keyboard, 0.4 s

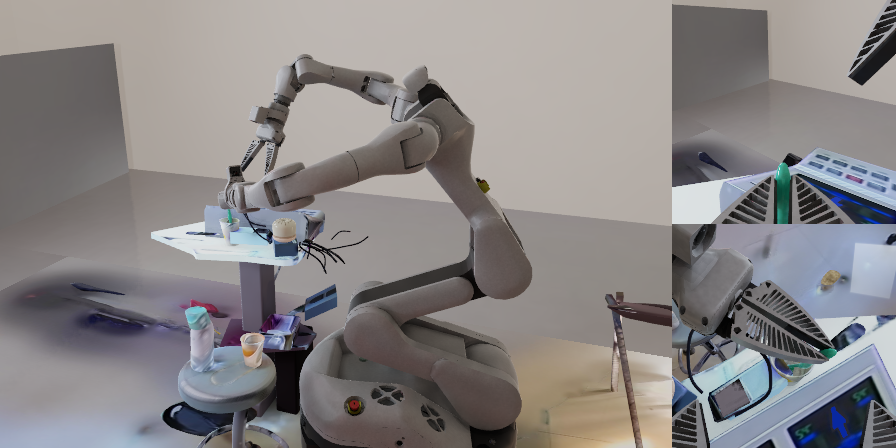R -270 537 1971, -35 86 -37, -72 0 69, 118. L -358 614 1937, -32 29 90, 94 -1 34, 9. Base. Camera 975, 0 34 94, 100 0 0

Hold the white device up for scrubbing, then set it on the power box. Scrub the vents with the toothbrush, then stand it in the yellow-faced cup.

R> z2 L> a2 f2 k1 l1 x9
